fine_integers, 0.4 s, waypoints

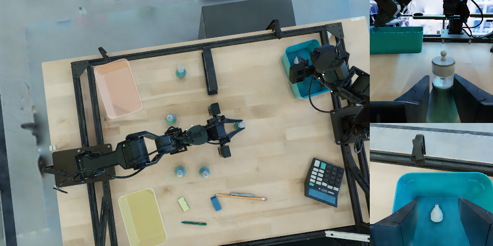R 250 -319 88, 70 10 -70, 14 -99 0, 40. L 56 -62 58, 8 -99 -11, -100 -8 -2, 22. Camera 34 131 1009, 6 -1 -100, -15 -99 0
25037,-31925,8828,-28467,-2042,-11870,3974,5582,-6198,5820,13468,-12579,12270,2156

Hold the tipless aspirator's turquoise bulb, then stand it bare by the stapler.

23958,-32031,11534,-25686,-5355,-13807,4154,5583,-6200,5836,13470,-12583,12262,600
